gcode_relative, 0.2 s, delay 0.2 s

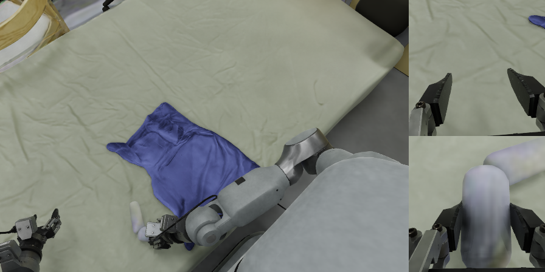R 318 121 75, 41 40 -82, 69 -73 -1, 48. L 570 319 170, 67 -31 -67, -43 -90 -1, 60. Camera 118 65 1093, 31 -29 -91, -68 -73 0

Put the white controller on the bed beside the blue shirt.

T1 G91 G1 X-3.1 Y27.8 Z-9.5 A-0.2 B0.4 C4.0 S2.8
T2 G91 G1 X0.0 Y0.0 Z0.0 A0.0 B0.0 C0.0 S60.5
